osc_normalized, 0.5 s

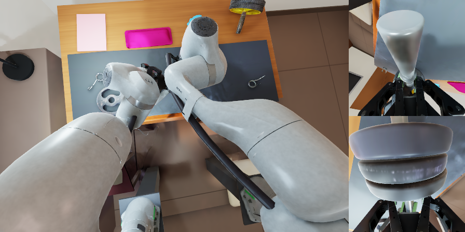R 630 12 72, -2 2 -100, -84 -54 0, 61. L 599 57 73, 8 -65 -75, 77 52 -37, 28. Camera 396 136 737, 7 -8 -99, -14 -99 7

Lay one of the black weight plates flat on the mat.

[0.013, -0.018, 0.381, 0.177, 0.015, 0.035, -0.90, -0.009, 0.003, -0.010, -0.010, 0.008, 0.009, 0.99]
